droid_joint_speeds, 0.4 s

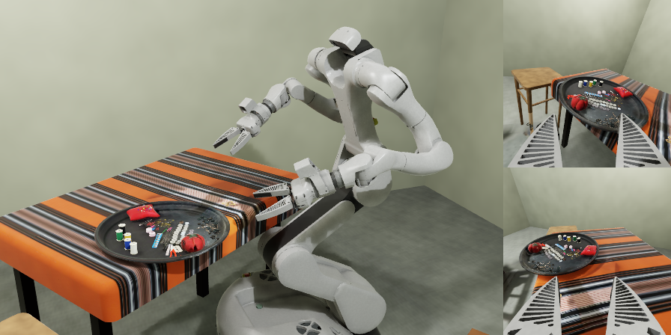R joints -118 -11 28 -169 20 -59 25, 387 -206 185, 82 31 -48, 36 -93 0, 93. L joints 114 8 -33 -147 -29 42 -30, 430 263 146, 86 -35 -36, -29 -93 21, 106. Camera 985 1677 826, -33 -88 -34, -94 35 0

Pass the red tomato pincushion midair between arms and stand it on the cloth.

[1.09, -0.96, -0.08, 0.46, 1.14, -0.78, -0.30, 0.21, -0.58, 0.79, 0.15, 0.99, 0.11, -0.35, -0.67, 0.11]
